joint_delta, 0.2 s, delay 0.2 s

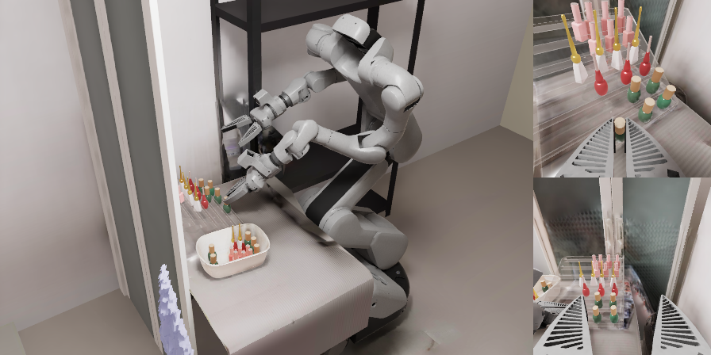R joints -127 4 7 -164 6 -17 5, 344 -264 223, 94 -2 -35, -3 -100 -2, 119. L joints 64 -16 35 -123 54 70 -38, 463 -106 74, 59 -40 -70, -56 -83 0, 16. Camera 1243 1311 1272, -46 -69 -56, -83 56 0

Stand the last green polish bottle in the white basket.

L498500505488506513497485
